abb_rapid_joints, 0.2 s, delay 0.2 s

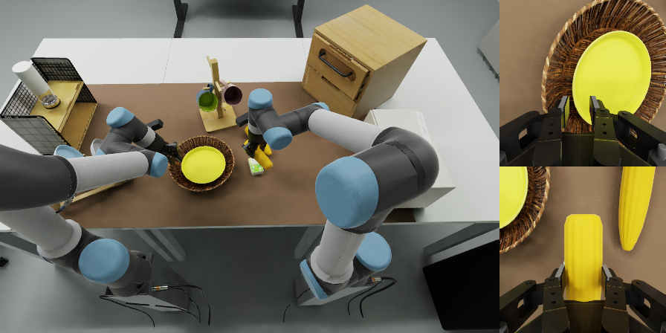R joints -158 -79 112 -123 -90 -13, 423 -77 124, -1 0 -100, 57 -82 0, 39. L joints -202 -84 134 -151 -113 -28, 419 258 91, 2 -42 -91, 6 -90 42, 26. Camera -193 -9 1022, 52 -3 -85, -4 -100 1
T_ROB_R: MoveAbsJ [-158.4,-79.0,112.5,-123.3,-90.1,-13.0], vmax, fine, tool0;
T_ROB_R: g_MoveTo 38.9;
T_ROB_L: MoveAbsJ [-201.9,-84.5,134.1,-150.5,-112.6,-28.2], vmax, fine, tool0;
T_ROB_L: g_MoveTo 25.5;

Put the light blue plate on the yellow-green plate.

T_ROB_R: g_MoveTo 0.3;
T_ROB_L: MoveAbsJ [-201.5,-87.7,132.7,-146.3,-112.5,-27.7], vmax, fine, tool0;
T_ROB_L: g_MoveTo 25.6;
